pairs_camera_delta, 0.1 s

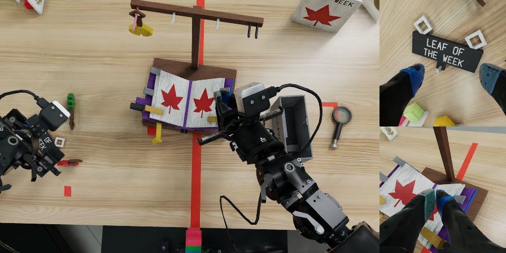R 54 -60 689, -44 -69 57, 90 -34 29, 0. L -321 29 787, -14 -6 99, 70 71 14, 62. Camera 822, 0 -22 -98

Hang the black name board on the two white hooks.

R: position x=+0 y=+0 z=+0 | L: position x=-3 y=-2 z=-2 rotation rx=-2.5 ry=-1.3 rz=+13.1 grip=+2
